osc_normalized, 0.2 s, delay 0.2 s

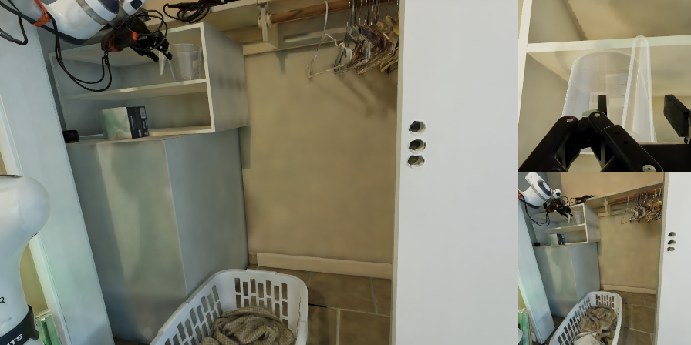R 558 347 279, 79 28 -55, -34 94 0, 54. Camera 78 -592 60, 68 70 -22, 70 -71 -7

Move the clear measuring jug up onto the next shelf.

[-0.129, -0.046, 0.089, 0.001, 0.005, 0.002, -0.99]
